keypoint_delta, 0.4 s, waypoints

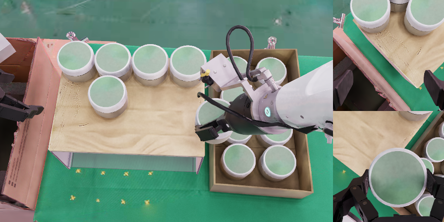R 102 708 282, -24 92 31, 80 1 59, 84. L -288 674 321, 34 88 32, 70 0 -72, 96. Camera 969, 0 92 39, 100 0 0

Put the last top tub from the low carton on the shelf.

R456511507509499506484499494 L500500500500500500500500500
